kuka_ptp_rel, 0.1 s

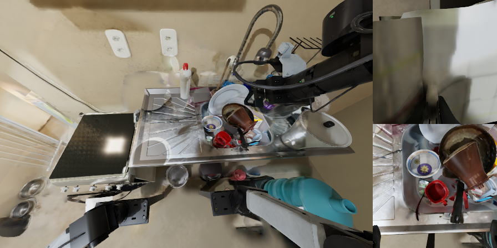R joints -13 78 98 -84 -6 -11, 277 -274 318, 46 1 -89, 0 -100 -1, 98. L joints 119 181 97 -20 21 31, -99 538 -332, 42 -1 -91, 91 0 42, 9. Camera 62 -10 550, 52 -7 -85, -8 -100 3

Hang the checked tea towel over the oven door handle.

L: PTP_REL {A1 0.02, A2 0.02, A3 -0.03, A4 0.01, A5 0.12, A6 0.01}
L: GRIP(0.0)
